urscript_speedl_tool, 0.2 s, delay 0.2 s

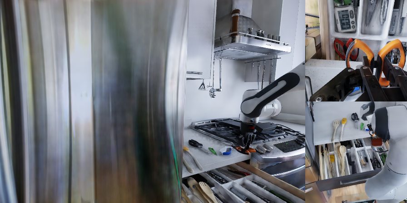R 539 352 816, 0 100 6, -90 2 -44, 26. Camera 427, 0 10 99, 100 -2 0

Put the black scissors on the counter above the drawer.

speedl(in_tool([-0.135, -0.017, 0.007, -0.02, -0.03, 0.01]), a=5)
rq_move(255)
